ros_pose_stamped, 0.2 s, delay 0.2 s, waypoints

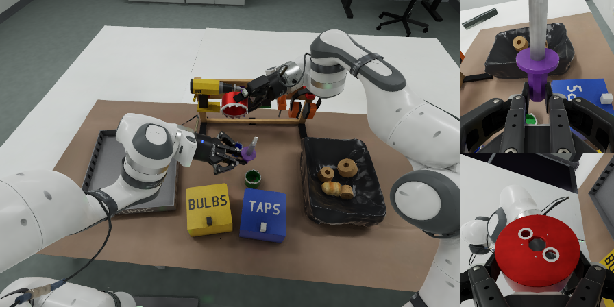R 529 50 387, -58 80 -13, 31 8 -95, 78. L 422 16 276, 13 -87 -48, -98 -4 -18, 22. Camera 17 7 866, 58 7 -81, 10 -100 -1
right_pose: {position: {x: 0.5286, y: 0.0498, z: 0.3869}, orientation: {x: -0.670, y: -0.337, z: 0.106, w: 0.653}}
right_gripper: {position: 0.0783}
left_pose: {position: {x: 0.4218, y: 0.0164, z: 0.2764}, orientation: {x: 0.589, y: -0.626, z: 0.419, w: 0.294}}
left_gripper: {position: 0.0221}

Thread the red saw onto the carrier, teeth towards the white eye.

right_pose: {position: {x: 0.4653, y: 0.0211, z: 0.4965}, orientation: {x: -0.620, y: -0.086, z: 0.342, w: 0.701}}
right_gripper: {position: 0.0380}
left_pose: {position: {x: 0.4210, y: 0.0173, z: 0.2768}, orientation: {x: 0.589, y: -0.626, z: 0.419, w: 0.292}}
left_gripper: {position: 0.0000}
